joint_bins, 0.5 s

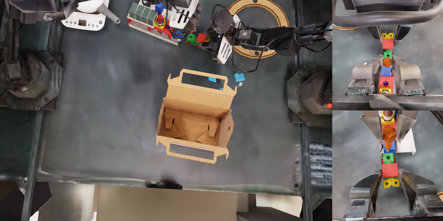R joints -24 4 52 -12 -20 10, 157 -81 71, 26 74 -62, 94 -35 -1, 27. L joints 23 28 -19 -9 68 -139, 167 -46 133, -6 -26 -96, -96 29 -2, 15. Camera -259 20 928, 20 0 -98, 6 -100 1

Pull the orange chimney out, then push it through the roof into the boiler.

132 129 120 149 144 118 0 138 114 120 127 161 171 0
